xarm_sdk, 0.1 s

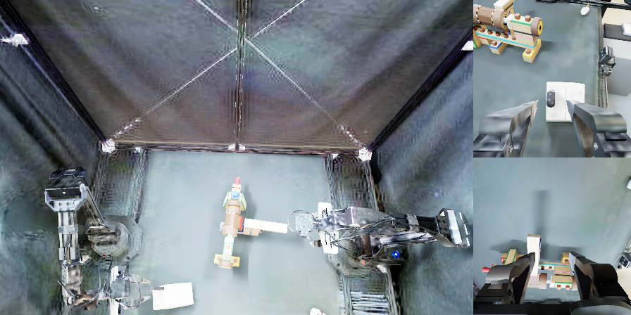R 0 -253 263, 0 29 -96, -100 0 0, 47. L -177 279 177, 14 -77 -62, -98 -20 3, 36. Camera -220 6 1246, 44 0 -90, 3 -100 2
right.set_servo_cartesian([0.4, -253.4, 263.3, 179.9, 16.8, -89.8])
right.set_gripper_position(654)
left.set_servo_cartesian([-177.2, 279.3, 176.8, 177.4, -51.7, -76.5])
left.set_gripper_position(501)

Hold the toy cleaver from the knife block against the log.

right.set_servo_cartesian([0.4, -253.4, 263.3, 179.8, 16.8, -89.8])
right.set_gripper_position(668)
left.set_servo_cartesian([-173.7, 271.5, 166.7, 179.4, -52.1, -78.2])
left.set_gripper_position(507)
